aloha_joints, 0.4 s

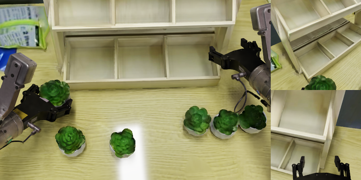R joints -7 18 -1 -126 26 62 -7, 460 -217 149, 80 15 -58, 17 -99 -2, 71. L joints 15 47 1 -123 -33 48 -18, 399 190 112, 59 -47 -66, -62 -78 0, 64. Camera 117 36 832, 36 -4 -93, -11 -99 0
[0.260, 0.821, 0.023, -2.154, -0.573, 0.831, -0.320, 0.91, -0.121, 0.318, -0.020, -2.204, 0.449, 1.083, -0.117, 1.00]

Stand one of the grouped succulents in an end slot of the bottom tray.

[-0.167, 0.512, 0.329, -1.925, -0.489, 1.000, -0.117, 0.32, -0.121, 0.318, -0.020, -2.204, 0.449, 1.083, -0.117, 1.00]
